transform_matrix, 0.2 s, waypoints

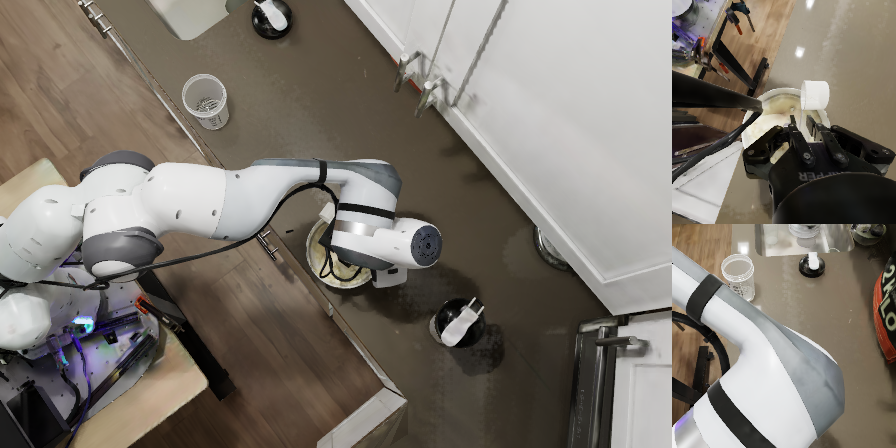R 566 -280 81, -17 40 -90, 94 34 -3, 26. Camera 382 -466 1548, 12 14 -98, 80 -61 1
matrix: -0.297 0.939 -0.173 0.566 0.848 0.342 0.404 -0.280 0.438 -0.027 -0.898 0.081; gripper: 0.026

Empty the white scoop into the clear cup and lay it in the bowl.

matrix: -0.305 0.940 -0.155 0.565 0.854 0.342 0.393 -0.274 0.422 -0.013 -0.906 0.070; gripper: 0.025
